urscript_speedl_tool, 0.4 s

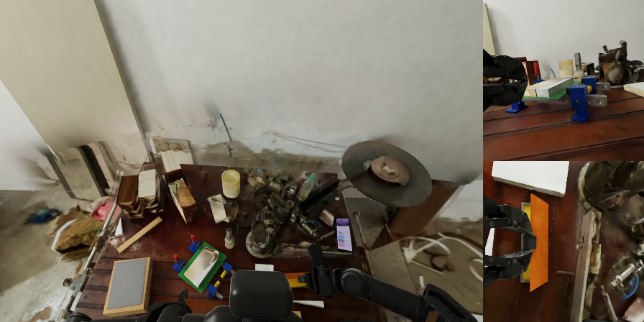R 292 1147 360, -3 94 35, 100 1 6, 26. L -222 1126 298, 20 17 96, -16 98 -14, 0. Camera 1226, 1 74 68, 100 -1 0

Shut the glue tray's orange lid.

speedl(in_tool([-0.044, 0.001, 0.031, -0.01, -0.17, -0.01]), a=5) # right
rq_move(194) # right
speedl(in_tool([0.000, 0.000, 0.000, 0.00, 0.00, 0.00]), a=5) # left
rq_move(255) # left
